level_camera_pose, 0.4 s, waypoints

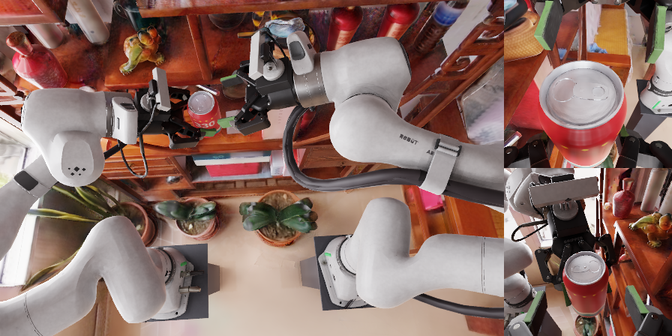R -72 566 334, -90 43 2, 2 1 100, 91. L -106 639 338, 86 47 21, 23 0 -97, 67. Camera 1122, -1 95 32, 100 1 0
R482641334410543502502501600091 L473660334586547521523500403067

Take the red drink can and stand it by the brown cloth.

R469649334410544502503500600091 L474660334586547521523500403027
